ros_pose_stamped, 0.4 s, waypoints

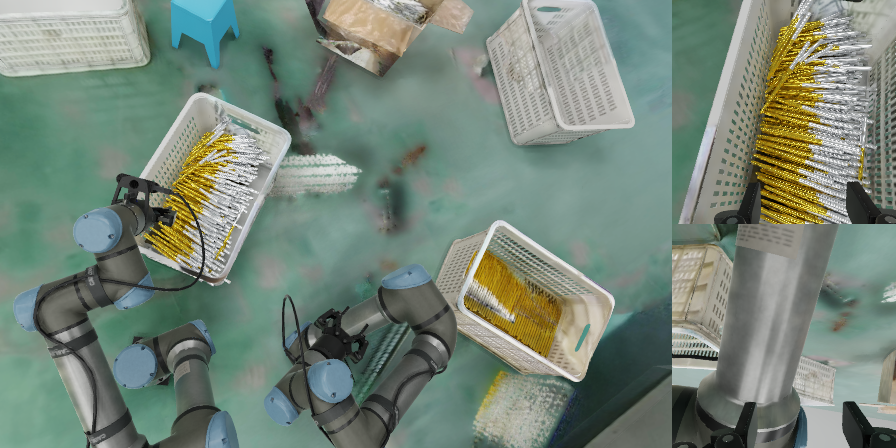R 201 -258 466, 65 -55 -53, 57 81 -13, 60. L 401 281 435, 44 -7 -90, -8 -100 4, 59. Camera 142 21 1503, 27 -18 -95, 13 -97 22
right_pose: {position: {x: 0.2011, y: -0.2581, z: 0.4662}, orientation: {x: 0.235, y: 0.842, z: -0.202, w: 0.442}}
right_gripper: {position: 0.0597}
left_pose: {position: {x: 0.4007, y: 0.2814, z: 0.4351}, orientation: {x: 0.973, y: -0.037, z: 0.227, w: 0.030}}
left_gripper: {position: 0.0593}

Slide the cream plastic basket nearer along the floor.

right_pose: {position: {x: 0.2088, y: -0.3085, z: 0.4598}, orientation: {x: 0.453, y: 0.770, z: -0.243, w: 0.377}}
right_gripper: {position: 0.0592}
left_pose: {position: {x: 0.4216, y: 0.2300, z: 0.4348}, orientation: {x: 0.978, y: -0.059, z: 0.195, w: 0.049}}
left_gripper: {position: 0.0588}
